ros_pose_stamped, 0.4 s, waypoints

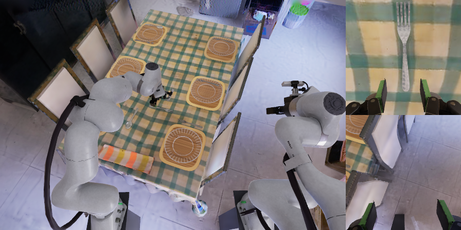R 350 -440 400, 48 0 -88, 3 -100 2, 88. L 636 149 59, 0 1 -100, -95 32 0, 53. Camera -150 35 1225, 51 0 -86, -1 -100 -1
right_pose: {position: {x: 0.3495, y: -0.4402, z: 0.4000}, orientation: {x: 0.969, y: 0.017, z: 0.245, w: 0.006}}
right_gripper: {position: 0.0876}
left_pose: {position: {x: 0.6363, y: 0.1490, z: 0.0594}, orientation: {x: -0.583, y: 0.813, z: 0.003, w: 0.002}}
left_gripper: {position: 0.0527}

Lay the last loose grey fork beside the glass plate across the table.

left_pose: {position: {x: 0.6333, y: 0.1491, z: -0.0044}, orientation: {x: -0.583, y: 0.812, z: -0.001, w: -0.003}}
left_gripper: {position: 0.0529}
